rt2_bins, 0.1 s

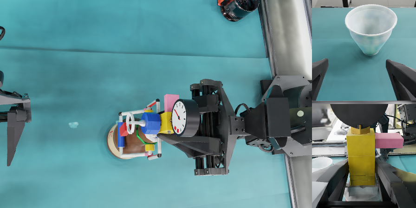R -42 -19 212, 7 99 10, 100 -7 -1, 26. L -70 237 81, -95 -4 -32, -3 100 -5, 67. Camera -114 199 696, 19 -38 -90, -9 -92 37

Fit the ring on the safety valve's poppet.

0 128 128 128 128 128 128 255 118 129 124 130 127 127 0
